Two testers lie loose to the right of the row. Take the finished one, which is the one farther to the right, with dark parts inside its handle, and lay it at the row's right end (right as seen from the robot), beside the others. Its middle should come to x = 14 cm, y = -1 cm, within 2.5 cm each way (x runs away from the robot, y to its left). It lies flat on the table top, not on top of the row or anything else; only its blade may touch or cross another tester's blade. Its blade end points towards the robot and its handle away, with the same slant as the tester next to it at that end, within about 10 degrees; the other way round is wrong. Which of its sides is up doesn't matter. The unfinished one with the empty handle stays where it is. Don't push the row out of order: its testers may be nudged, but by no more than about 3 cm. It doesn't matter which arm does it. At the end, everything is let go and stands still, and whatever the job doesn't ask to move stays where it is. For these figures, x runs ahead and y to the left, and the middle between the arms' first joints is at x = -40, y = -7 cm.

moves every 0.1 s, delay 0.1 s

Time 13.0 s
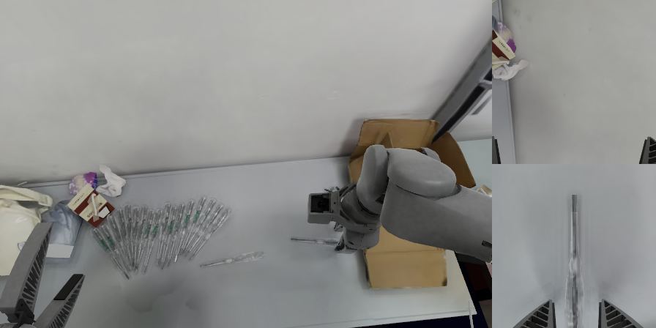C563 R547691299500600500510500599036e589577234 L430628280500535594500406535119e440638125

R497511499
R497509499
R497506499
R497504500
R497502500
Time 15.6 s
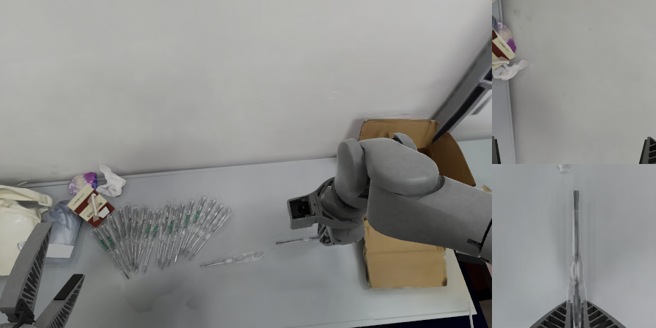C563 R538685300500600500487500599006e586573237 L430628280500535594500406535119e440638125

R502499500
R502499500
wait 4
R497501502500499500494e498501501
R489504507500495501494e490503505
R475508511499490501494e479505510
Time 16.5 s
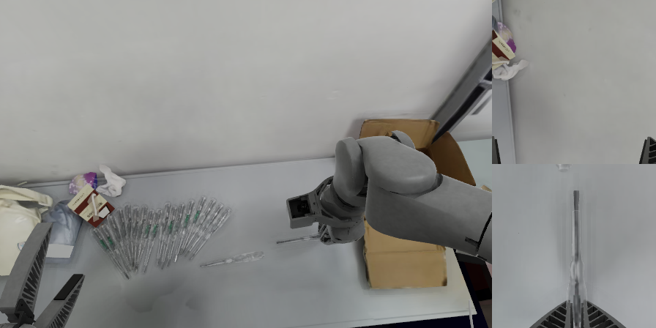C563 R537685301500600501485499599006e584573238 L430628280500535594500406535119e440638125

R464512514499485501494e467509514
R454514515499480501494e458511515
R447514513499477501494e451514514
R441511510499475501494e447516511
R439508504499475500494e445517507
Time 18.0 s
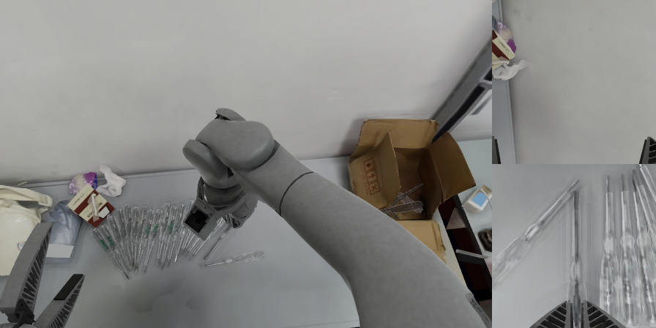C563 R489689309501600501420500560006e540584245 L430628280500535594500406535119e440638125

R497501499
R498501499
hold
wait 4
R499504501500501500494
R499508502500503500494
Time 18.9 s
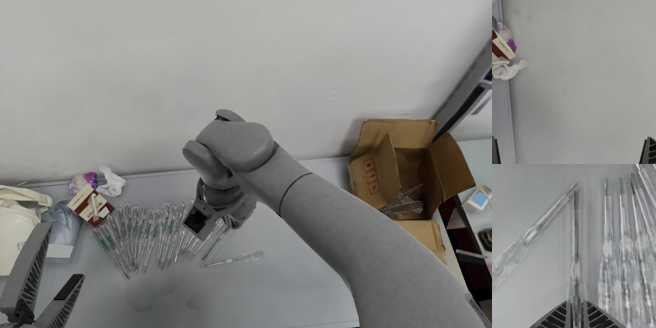C563 R488690309500600501421500561006e540585245 L430628280500535594500406535119e440638125

R499511500
R500511498
R500510497
R499509498e491510495
R499506498e491508496
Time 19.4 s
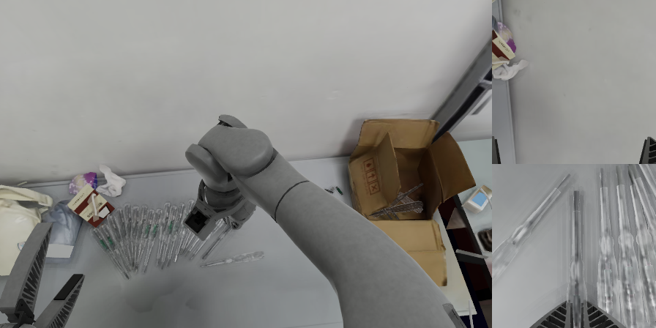C563 R488694310500600501423499563006e538589243 L430628280500535594500406535119e440638125

R499504496
R502503497499499499518e495502498
R502502498499499499518e494501498
R500500498499499499515
R499499498
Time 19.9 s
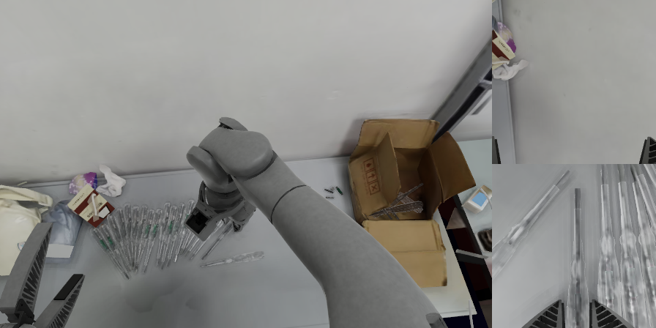C563 R488696310500600501423500563021e535592242 L430628280500535594500406535119e440638125

R500501497e503498501
R500501496e505496503
R500500500500500500500
R500500500
R503502500
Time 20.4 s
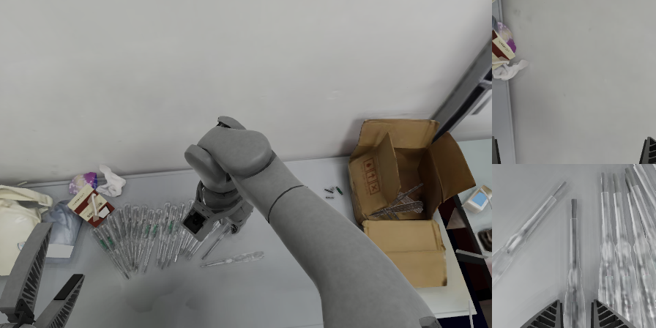C563 R486696309499600499423500563023e535592242 L430628280500535594500406535119e440638125

R503499502
R503499502
R503499503
R503499503e495505497
R502500500
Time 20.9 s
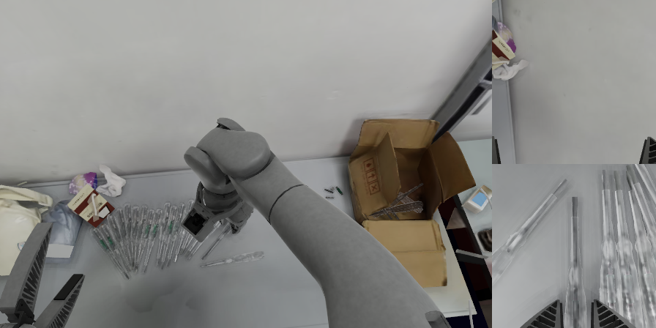C563 R487695310499600500423499563023e536590243 L430628280500535594500406535119e440638125

R501501498
R501494500e500498501
R501487501e504491503
R501484502500499500500
R501485505
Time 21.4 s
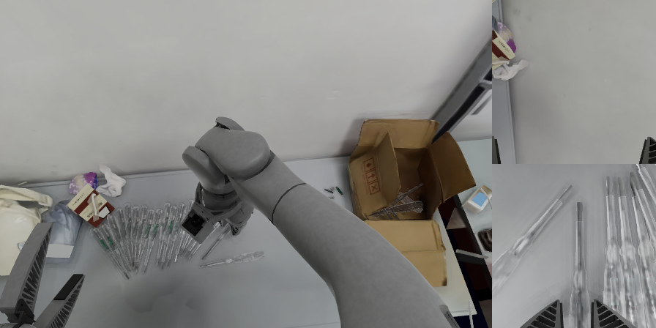C563 R487694308500600499422500563023e537589243 L430628280500535594500406535119e440638125

R501485504501499500519
R501483503501500500519e506481505
R502481505501500500510e506479505
R501479508
R497484505
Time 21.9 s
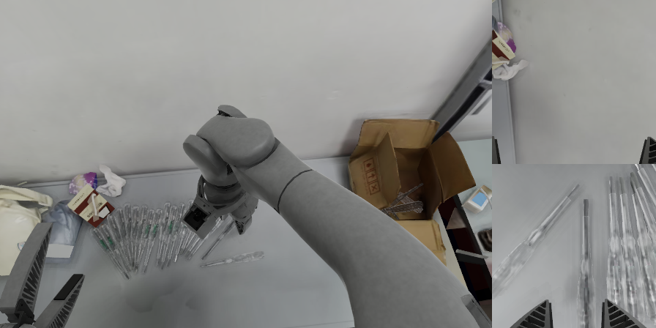C563 R489688309501600499422501563041e540583245 L430628280500535594500406535119e440638125

R500486504501499501519
R503484505501500501519
R504482507501500500510
R503482507
R501484505e503486501
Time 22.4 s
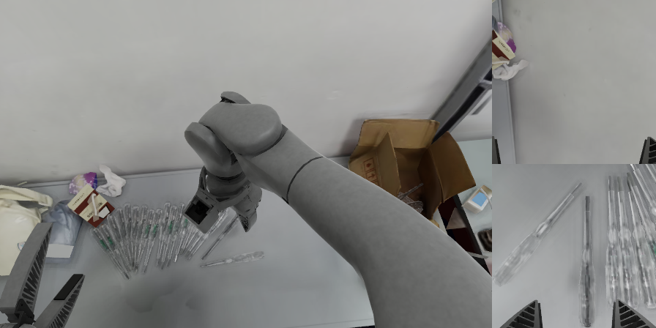C563 R491682310501600499422501563059e542578246 L430628280500535594500406535119e440638125

R498489503e502488501
R496492504
R496495503
R497497502
R497497503
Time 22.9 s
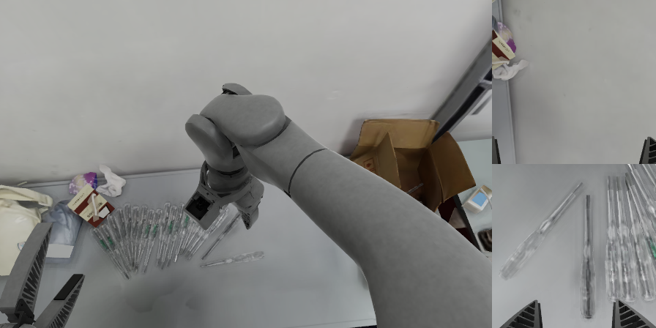C563 R492679310501600499422501563059e543574246 L430628280500535594500406535119e440638125

R497497503
R497498501
hold
hold
hold
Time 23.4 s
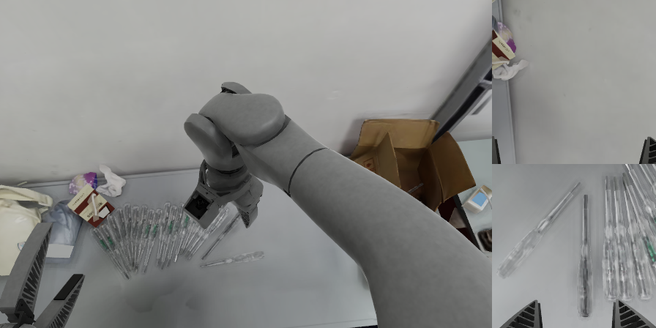C563 R491678310501600500422501562059e542574246 L430628280500535594500406535119e440638125

hold
hold
hold
hold
hold
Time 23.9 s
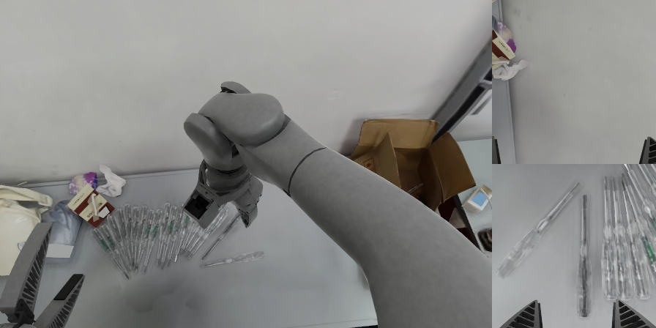C563 R491678311500600500422501562059e542574246 L430628280500535594500406535119e440638125

hold
hold
hold
hold
hold
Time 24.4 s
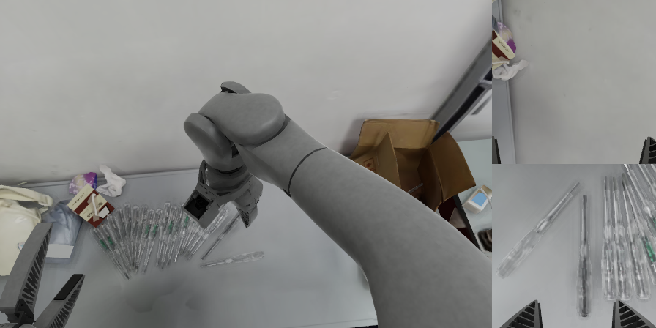C563 R491678311500600500422501562059e542574246 L430628280500535594500406535119e440638125

hold
hold
hold
hold
hold
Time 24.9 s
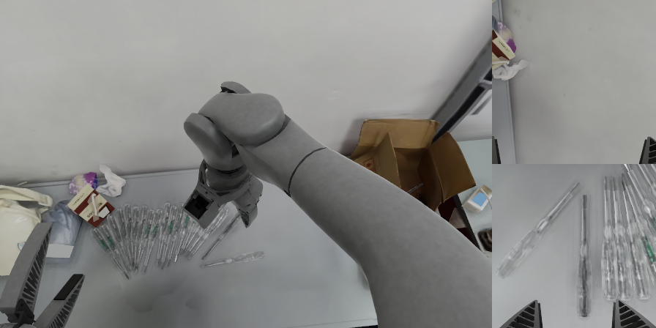C563 R491678311500600500422501562059e542574246 L430628280500535594500406535119e440638125

done
